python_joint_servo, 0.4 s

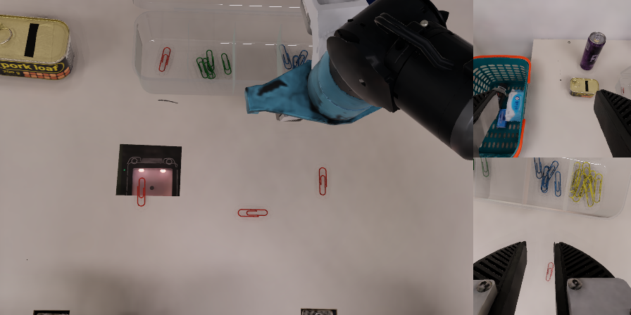R joints 32 87 -59 -10 54 30, 282 -143 87, 25 1 -97, 15 -99 3, 25. L joints -1 42 -69 0 68 0, 213 290 338, 80 0 -60, 1 -100 2, 94. Camera 7 -11 699, 34 -7 -94, -1 -100 7
right.servo_j([0.558, 1.525, -1.027, -0.171, 0.948, 0.529])
right.gripper.move(0.025)
left.servo_j([-0.013, 0.739, -1.202, -0.006, 1.191, 0.004])
left.gripper.move(0.094)

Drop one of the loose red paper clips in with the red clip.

right.servo_j([0.510, 1.485, -0.925, -0.039, 0.983, 0.550])
